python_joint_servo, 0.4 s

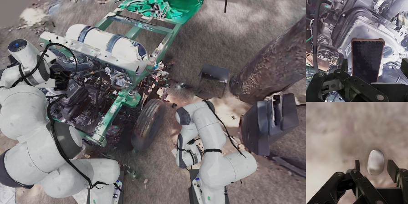R joints 16 84 -1 -129 -2 208 79, 238 -242 13, -10 -3 -99, 89 45 -10, 50. L joints 0 -17 27 -125 6 126 21, 479 560 740, 27 7 -96, -6 100 6, 88. Camera -187 36 1528, 55 -2 -84, -3 -100 1
right.servo_j([0.272, 1.465, -0.021, -2.254, -0.033, 3.623, 1.383])
right.gripper.move(0.050)
left.servo_j([-0.007, -0.294, 0.478, -2.185, 0.097, 2.202, 0.359])
left.gripper.move(0.088)

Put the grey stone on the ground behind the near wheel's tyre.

right.servo_j([0.272, 1.454, -0.017, -2.265, -0.035, 3.628, 1.381])
right.gripper.move(0.051)
